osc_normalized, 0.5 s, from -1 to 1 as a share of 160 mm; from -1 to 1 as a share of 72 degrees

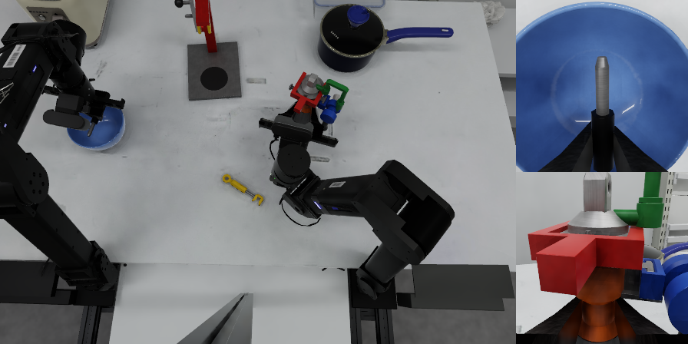R 368 -144 112, 96 -28 0, -28 -96 1, 26. L 357 339 65, -4 7 -100, 18 98 6, 14. Camera -10 -33 769, 31 -1 -95, 1 -100 1

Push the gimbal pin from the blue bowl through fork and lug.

[0.000, 0.000, 0.000, 0.000, 0.000, 0.000, 1.00, -0.003, 0.000, 0.102, 0.000, 0.002, 0.000, 1.00]
